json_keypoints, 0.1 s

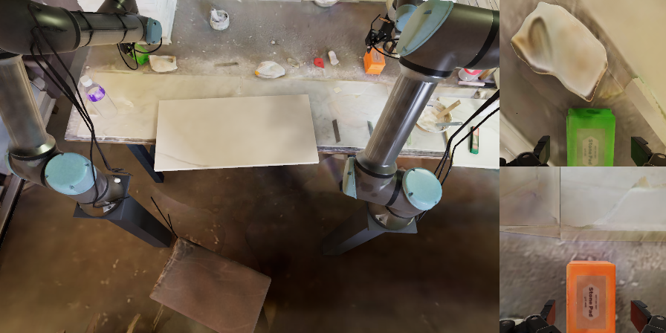R 648 -521 72, 0 0 -100, 0 100 0, 83. L 635 477 47, 10 14 -99, -79 62 0, 88. Camera -311 -25 1015, 41 1 -91, 4 -100 1
{"right": {"points": [648.3, -521.2, 191.7, 648.2, -572.6, 71.6, 648.2, -469.3, 71.8]}, "left": {"points": [622.8, 460.5, 165.4, 592.9, 510.2, 47.4, 677.5, 443.8, 47.0]}}

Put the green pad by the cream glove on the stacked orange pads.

{"right": {"points": [648.5, -521.1, 191.8, 648.4, -572.7, 71.7, 648.4, -468.9, 71.9]}, "left": {"points": [621.2, 460.4, 144.7, 591.0, 510.3, 26.8, 675.6, 443.8, 26.2]}}
